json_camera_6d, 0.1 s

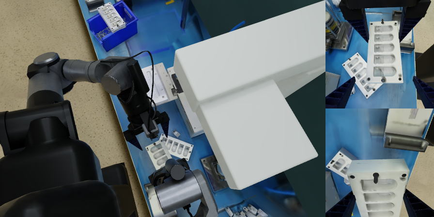R 11 215 802, -9 13 99, -89 43 -14, 71. L -32 121 796, 32 81 48, -89 44 -14, 99. Camera 968, 0 -31 -95
{"right": {"position": [0.011, 0.215, 0.802], "rotation": [0.445, 0.892, -0.078, -0.891, 0.432, -0.138], "gripper": 0.071}, "left": {"position": [-0.032, 0.121, 0.796], "rotation": [0.326, 0.381, -0.865, -0.888, 0.438, -0.142], "gripper": 0.099}}

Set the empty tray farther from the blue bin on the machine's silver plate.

{"right": {"position": [0.011, 0.215, 0.802], "rotation": [0.444, 0.893, -0.078, -0.892, 0.431, -0.139], "gripper": 0.029}, "left": {"position": [-0.027, 0.136, 0.804], "rotation": [0.327, 0.385, -0.863, -0.891, 0.431, -0.145], "gripper": 0.100}}
